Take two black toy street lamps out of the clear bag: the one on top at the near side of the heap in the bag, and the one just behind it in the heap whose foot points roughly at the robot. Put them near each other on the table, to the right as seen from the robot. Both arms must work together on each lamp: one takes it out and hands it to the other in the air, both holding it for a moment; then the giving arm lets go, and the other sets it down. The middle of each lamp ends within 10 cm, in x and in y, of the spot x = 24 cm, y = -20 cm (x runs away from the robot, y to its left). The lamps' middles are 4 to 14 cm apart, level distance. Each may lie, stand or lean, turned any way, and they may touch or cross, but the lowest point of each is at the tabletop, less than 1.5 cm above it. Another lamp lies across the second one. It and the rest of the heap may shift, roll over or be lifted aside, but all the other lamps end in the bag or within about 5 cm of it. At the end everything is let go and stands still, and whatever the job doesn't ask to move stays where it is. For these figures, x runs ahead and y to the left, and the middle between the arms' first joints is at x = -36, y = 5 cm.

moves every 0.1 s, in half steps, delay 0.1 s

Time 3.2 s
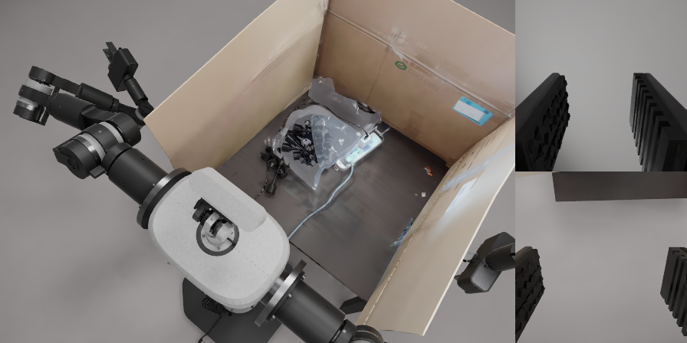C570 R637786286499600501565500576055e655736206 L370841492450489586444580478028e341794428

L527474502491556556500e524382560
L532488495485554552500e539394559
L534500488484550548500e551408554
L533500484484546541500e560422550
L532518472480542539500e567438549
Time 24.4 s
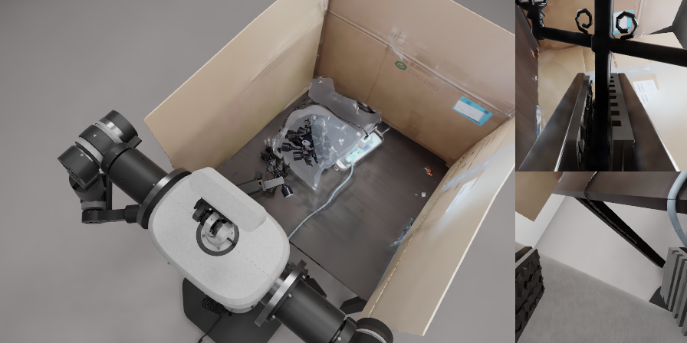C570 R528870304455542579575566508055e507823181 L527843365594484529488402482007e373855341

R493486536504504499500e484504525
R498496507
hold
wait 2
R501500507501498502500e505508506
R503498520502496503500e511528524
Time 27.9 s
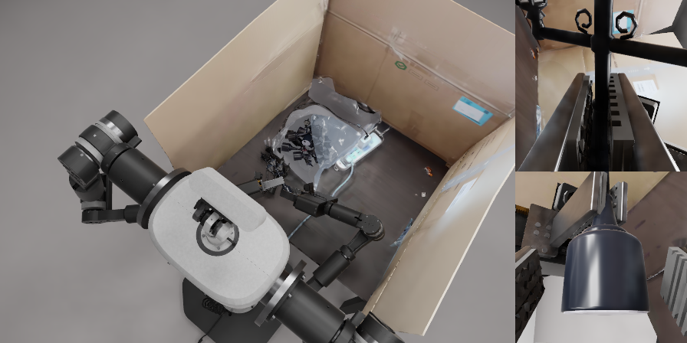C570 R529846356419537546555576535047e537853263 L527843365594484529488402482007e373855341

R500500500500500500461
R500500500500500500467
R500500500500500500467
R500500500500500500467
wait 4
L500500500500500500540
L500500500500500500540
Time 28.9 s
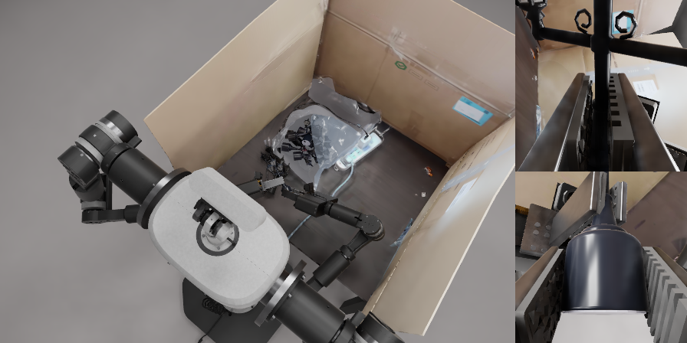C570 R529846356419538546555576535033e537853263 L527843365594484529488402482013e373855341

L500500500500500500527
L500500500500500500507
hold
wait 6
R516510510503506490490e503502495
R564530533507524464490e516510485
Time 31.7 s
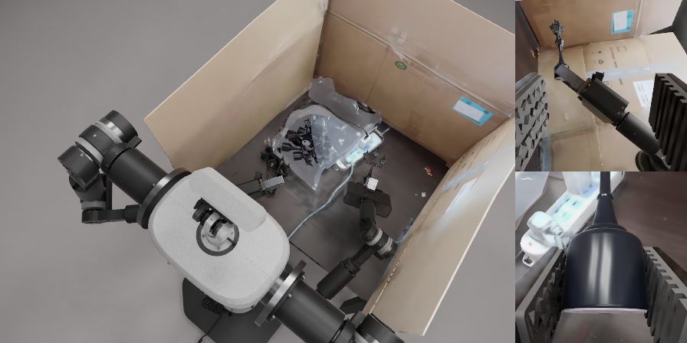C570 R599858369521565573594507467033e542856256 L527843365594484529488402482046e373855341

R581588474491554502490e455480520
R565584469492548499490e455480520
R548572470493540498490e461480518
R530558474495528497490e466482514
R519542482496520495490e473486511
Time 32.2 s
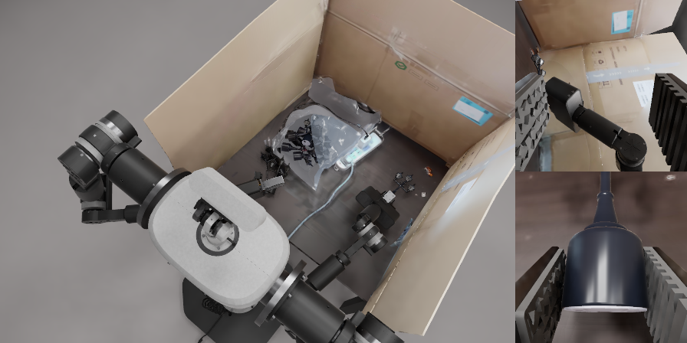C570 R623881361554569548565502424033e531851261 L527843365594484529488402482046e373855341

R507526489499512498490e485492507
R499510498e494496502
hold
hold
hold
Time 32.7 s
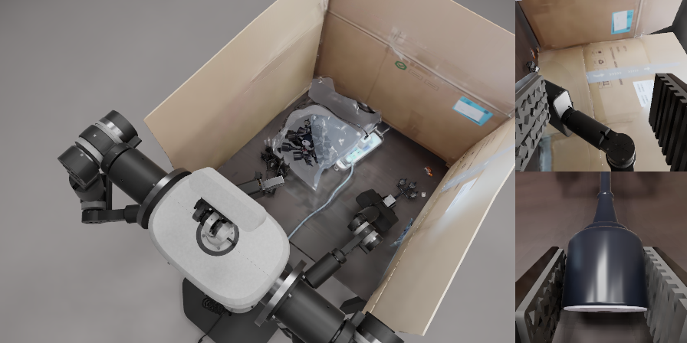C570 R625886359558569543559500419033e527849262 L527843365594484529488402482046e373855341

hold
R500500500500500500518
R500500500500500500517
R500500500500500500512
hold
hold
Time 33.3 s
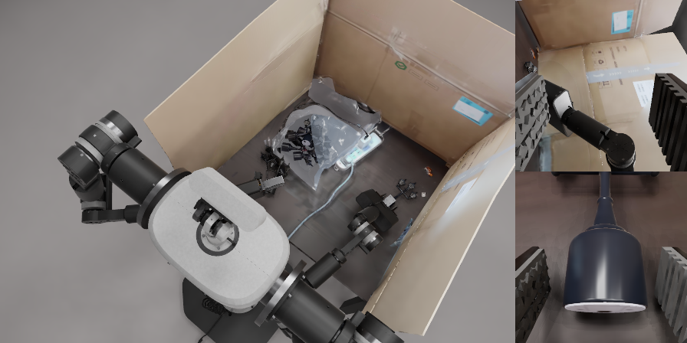C570 R625886359558569543559500419050e527849262 L527843365594484529488402482046e373855341

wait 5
R489480493e496500495
R467438475e485500481
R450406463e475500471
R454422468e479498476
R479464486e491500489
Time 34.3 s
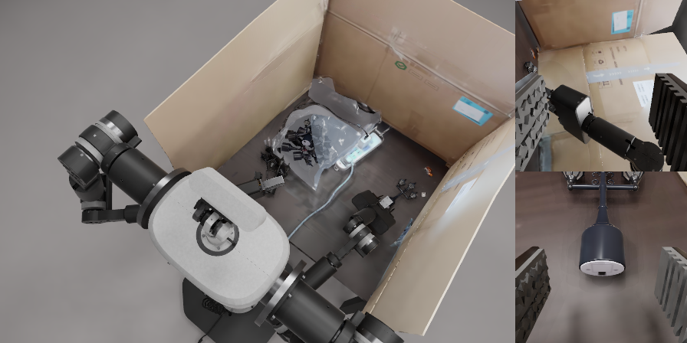C570 R618873354558569542559500419050e525849259 L527843365594484529488402482046e373855341

R495494497
hold
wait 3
L500500503e501502507
L502498509502498499500e505502506
L505496519504494499500e510504500
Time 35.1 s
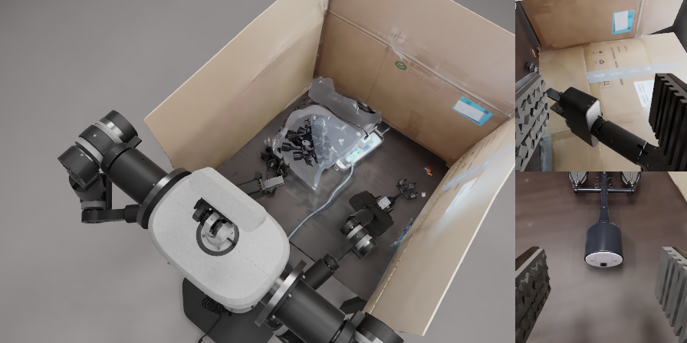C570 R616871353558569543559500419050e523849257 L527843365594483529488402482046e373855341

L510494528506490501500e516504495
L510490535506486501500e524506491
L511488543506482501500e527506489
L514490550507480502500e533508487
L513490556508478504500e537508486
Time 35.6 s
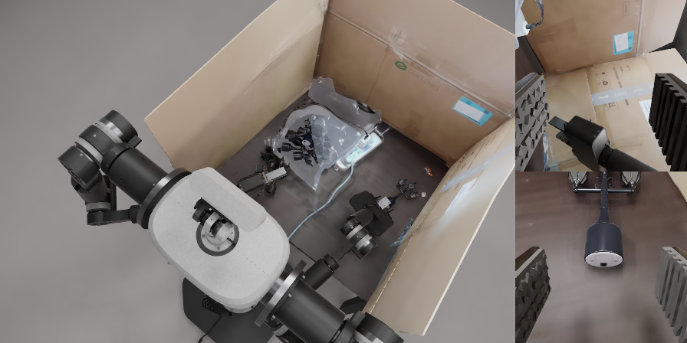C570 R616871353558569543559500419050e523849257 L529842374590483539492404475046e378856340

L513490561507476505500e539508485
L512494564506474508500e543506484
L511496565506474511500e546506481
L509498567504474512500e548504480
L508502568503474513500e551504480
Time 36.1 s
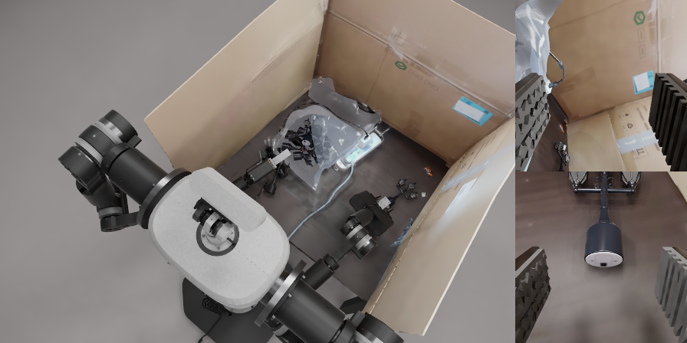C570 R616871353558569543559500419050e523849257 L532841390580486558508406467046e388857336

L508508565501474517500e554502481
L506514559501476520500e555500479
L506518556498478520500e557498478
L507522551495478522500e557496478
L508526542491482525500e558494480
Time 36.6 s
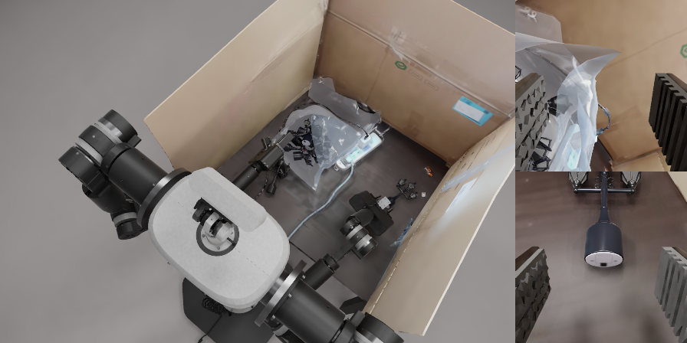C570 R616871353558569543559500419050e523849257 L533845407567500575533410470046e402857330

L509528534491486525500e555492479
L511530530490488526500e555490479
L513532520488492527500e555490479
L514530512489496524500e549488482
L517530505487500523500e548488483
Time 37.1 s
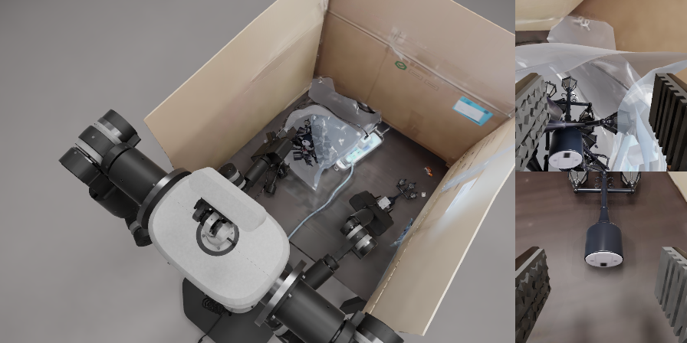C570 R616871353558569543559500419050e523849257 L535854414555522581558421482046e416855325

L518532501485504522500e548486483
L522528495485506520500e545486482
L523526490486506518500e543484484
L522522485488508517500e540486486
L522518483488510514500e534486488
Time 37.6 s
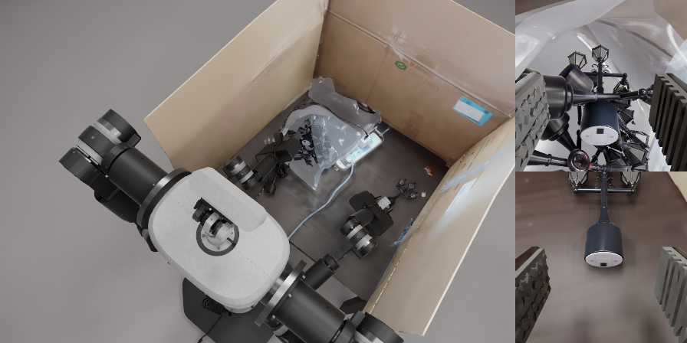C570 R616871353558569543559500419050e523849257 L539863414552543574573433487046e427852320

L522516483489510511500e531486488
L522512483490510510500e528488490
L518508484492508506500e522490493
L514506486494508505500e518492494
L513504490495506504500e513494497
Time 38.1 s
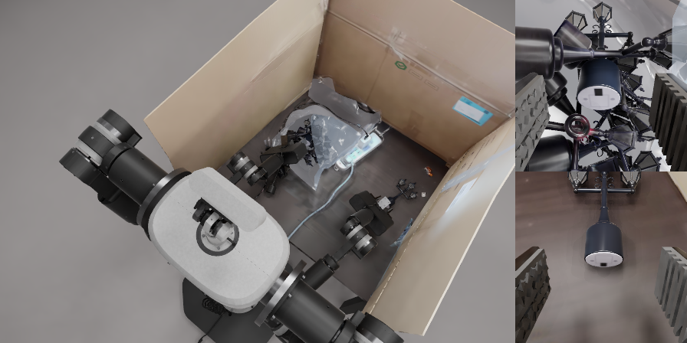C570 R616871353558569543559500419050e523849257 L544867409553554566579440486046e433849318

L508500494e509496498
L503498498e503498500
hold
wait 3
L518520514501504504500e511506524
L549556543503506508500e531516565
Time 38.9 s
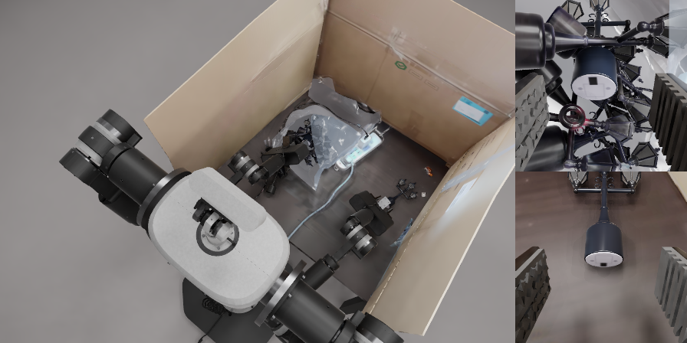C570 R616871353558569543559500419050e523849257 L546868408553556564579441485046e435848318

L555558553506506508500e534516572
L529528533504502505500e521508542
L506502511
hold
hold
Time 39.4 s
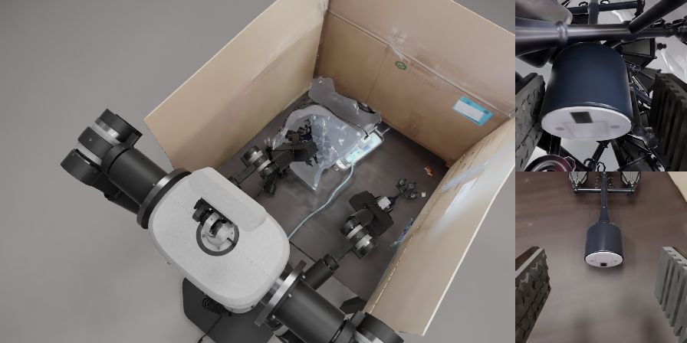C570 R616871353558569543559500419050e523849257 L554877415553557563581444482046e440850328

hold
L502500499500502500460
L500500500500502500460
L500500503500500500466
L500500500500500500467
L502500499500500500467
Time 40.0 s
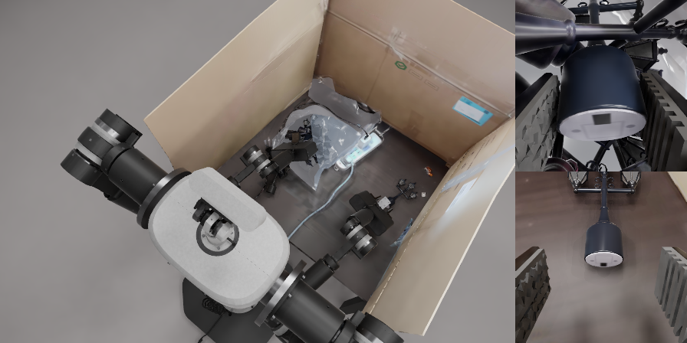C570 R616871353558569543559500419050e523849257 L553877415553557563581444482034e440850328

hold
hold
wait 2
L500498500e499500498
L501498502499498493490e499500498
L505496503497494487490e495500497
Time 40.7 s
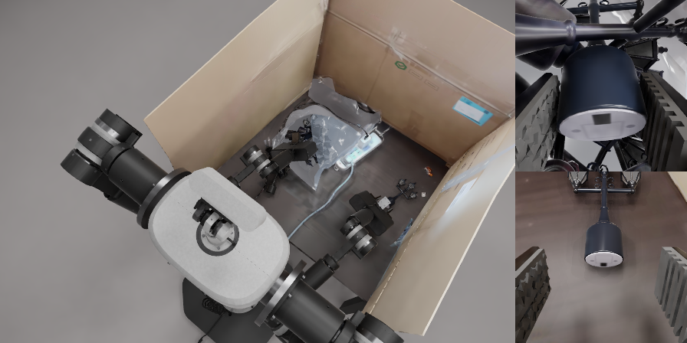C570 R616871353558569543559500419050e523849257 L554876416554556563581444482034e440850328

L506496501495492484490e496500495
L507492502493490478490e495500494
L508490504492488473490e494498489
L510490503491486469490e493498488
L508488501487486464490e490498487
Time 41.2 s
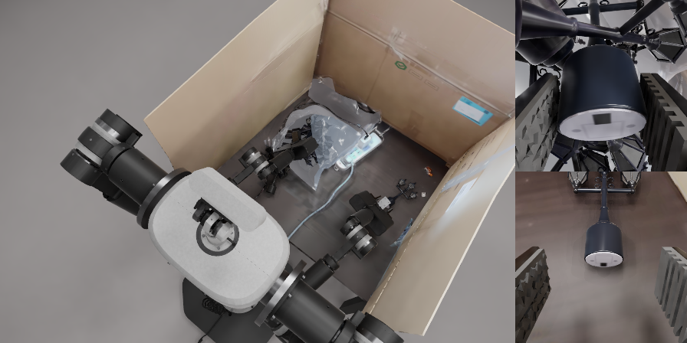C570 R616871353558569543559500419050e523849257 L556873417559548566567427493034e439850326

L507486499485488461490e489498486
L506486501483486460490e489498486
L504484499482486455490e489498486
L504480499483488452490e488498484
L500482497481488454490e489496483
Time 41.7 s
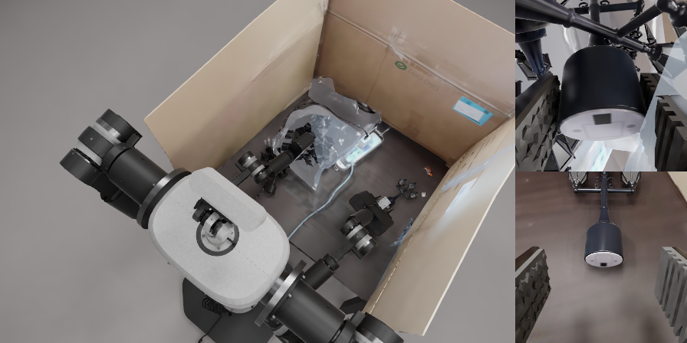C570 R616871353558569543559500419050e523849257 L558867417566532568532406512034e436850323

L498478494480490452490e489496483
L497476492478492449490e486496483
L494478492478494449490e486496483
L491476492478496449490e488496481
L487476490476496450490e486496483
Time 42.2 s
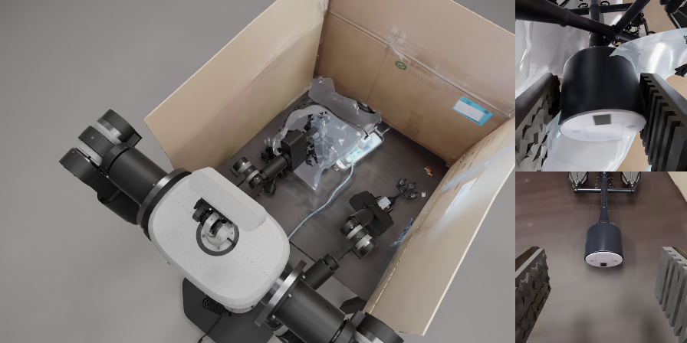C570 R616871353558569543559500419050e523849257 L558860416572511569483407533034e433849319

L486476488476498450490e488494481
L486478486478502453490e489494483
L483476485481502456490e489494483
L480476485481504459490e489494483
L480478485481506459490e489496486
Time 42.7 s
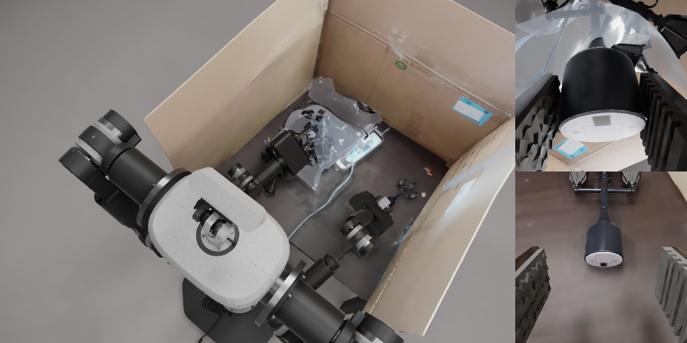C570 R616871353558569543559500419050e523849257 L554853413573492568445433551034e430848315

L480480485484504464490e490496487
L482484486484504467490e491496489
L483486488488506472490e493496491
L484488490490506477490e494496492
L488492491491504482490e495496494
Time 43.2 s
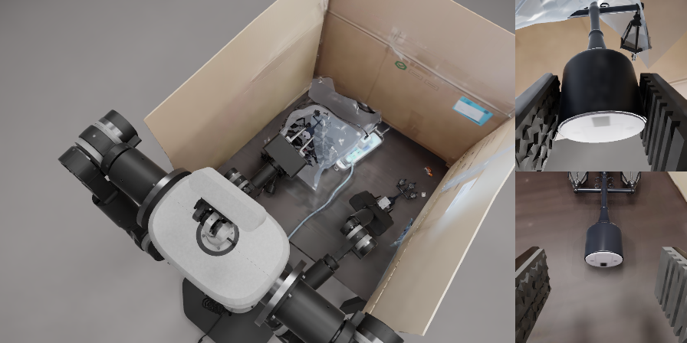C570 R616871353558569543559500419050e523849257 L549847409572478566431462562034e428847312

L492494493494502487490e496498495
L495498497497502492490e498498497
Le499498498
hold
hold
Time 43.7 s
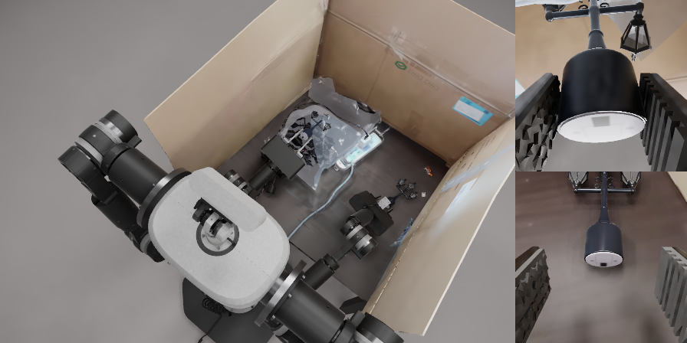C570 R616871353558569543559500419050e523849257 L548846408571475566430470565034e427847312

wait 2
L509498495502500503490e502502503
L536494484507504512490e507506512
L565492466515508522490e511510524
L587486452524510527490e517516535
L597486442526512530490e521516542
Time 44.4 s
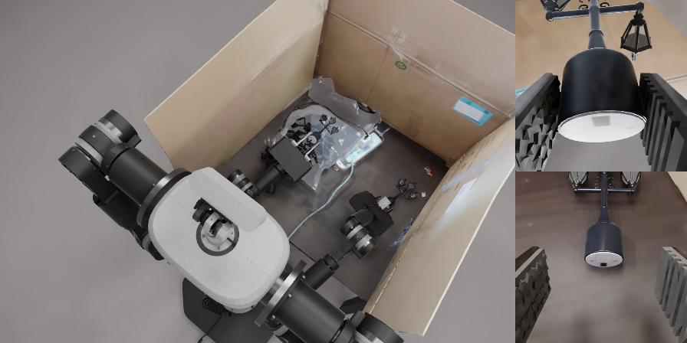C570 R616871353558569543559500419050e523849257 L557845403576479562436457564034e429848314

L596490437530514532490e522516544
L583492437531514529490e519514541
L562496449526512523490e514510534
L538498467516508513490e510506523
L516498488507504505490e505502509
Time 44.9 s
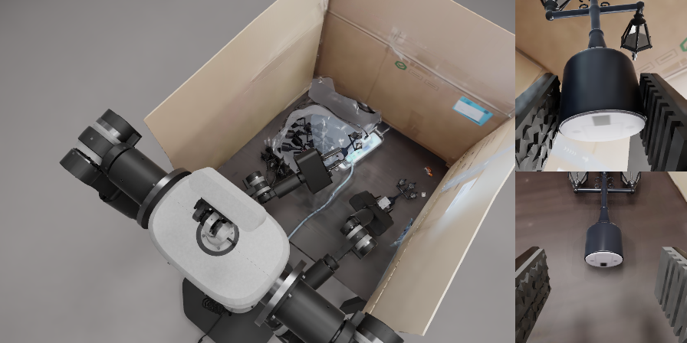C570 R616871353558569543559500419050e523849257 L577844388586486549458428555034e433851323

L503498498
hold
hold
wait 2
R497500510502500506500e510502510
R487498536510502523500e526504530
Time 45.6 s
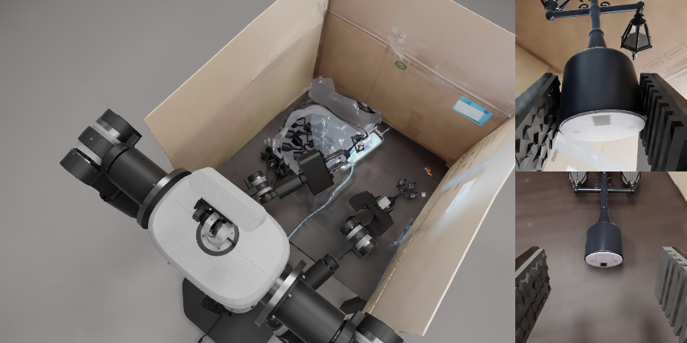C570 R615871353557570543559501419050e525849259 L579845387587487547459427555034e434851324

R472486568519502541500e550504557
R458466595525500554500e569500578
R446438609526494561500e582492594
R433408609527488563500e587482600
R429384594524482560500e584474594
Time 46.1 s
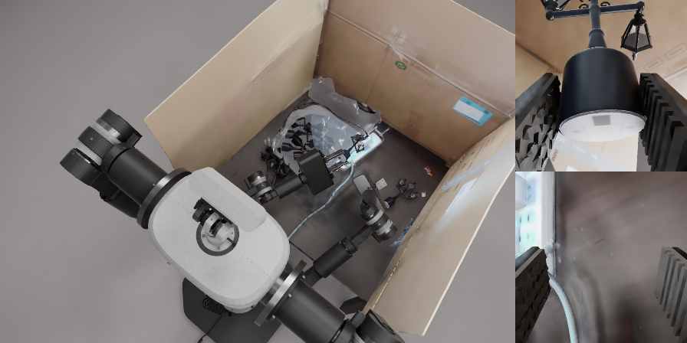C570 R601863373519579558550543425049e538848274 L579845387587487547459427555034e434851324

R433378571518478549500e575468586
R450392547513480536500e559470568
R471430525509488521500e538478541
R493470511503496508500e515492516
R500494503
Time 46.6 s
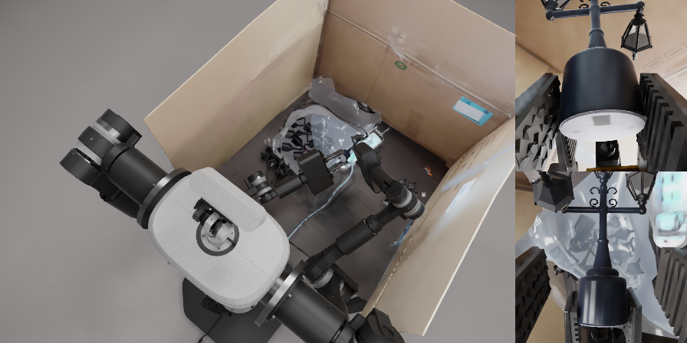C570 R587839387483572568541568439049e553842291 L579845387587487547459427555034e434851324

hold
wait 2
R498520520500498503500e500498503
R491560556496496508500e496494508
R484570561496496511500e495492509
R487534528499498506500e495496504
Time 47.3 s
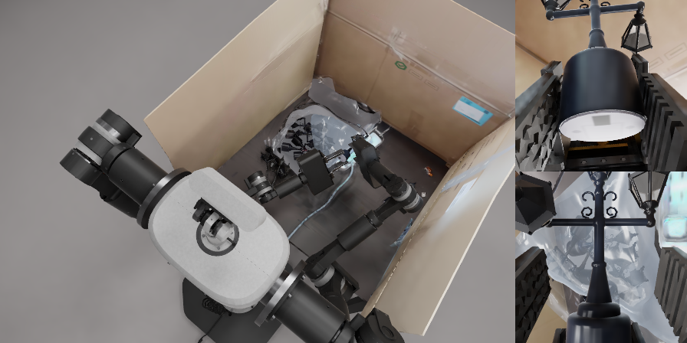C570 R587847394479572566539568438049e553841292 L579845387587487547459427555034e434851324

R495508507
hold
hold
hold
R500500500500500500460
R500500500500500500460
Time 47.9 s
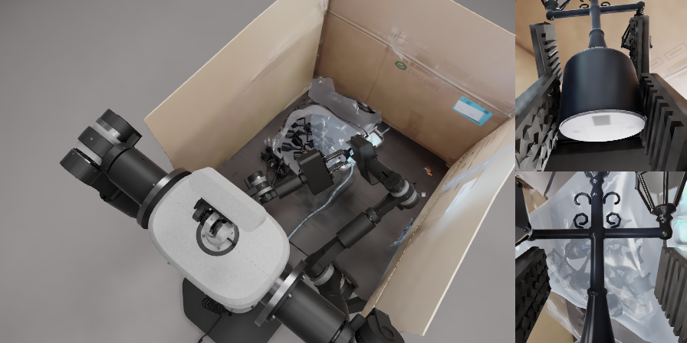C570 R586850396478572566538569438049e553841293 L579845387587487547459427555034e434851324

R500500500500500500467
R500500500500500500485
R500500500500500500492
R500500500500500500492
R500500500500500500492
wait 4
L500500500500500500522
L500500500500500500522
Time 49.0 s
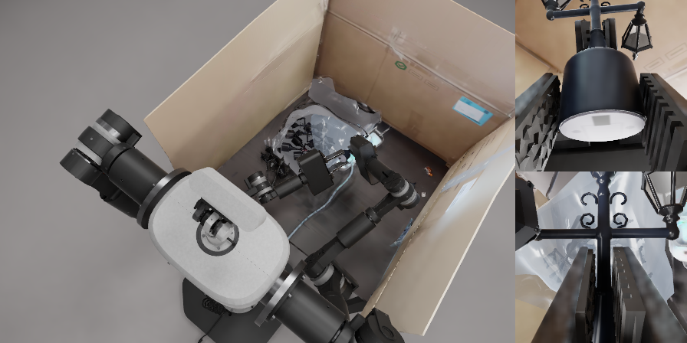C570 R586849396477572566538569438008e553841293 L579845387587487547460427555036e434851324

L500500500500500500516
hold
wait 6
R549482504506508485492e498494507
R641446504515524455492e490486516
R653438494516528452492e487484516
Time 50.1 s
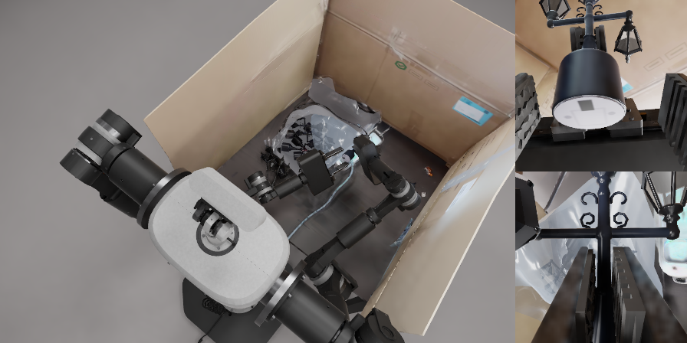C570 R595847396488572569542566438008e552840293 L579845387587487547460427555055e434851324

R576462493508514478492e492490509
R513490497
hold
hold
hold
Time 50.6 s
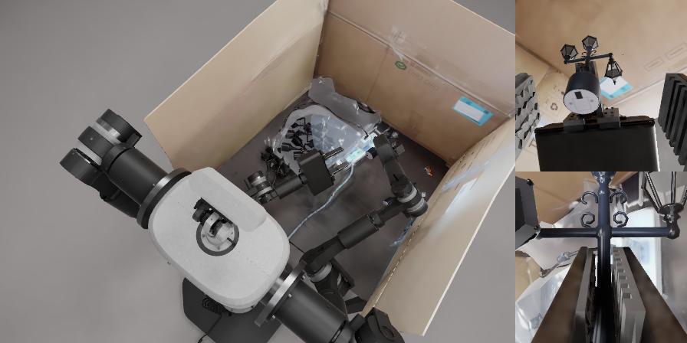C570 R609841396506568573547563437008e550839294 L579845387587487547460427555055e434851324

hold
R508530494493500491492e495506491
R523604477476494470492e485520471
R532678450455484449492e473534447
R527706425443476441492e468538434
R516686421447470445492e468534434
R504620443466476466492e477522452
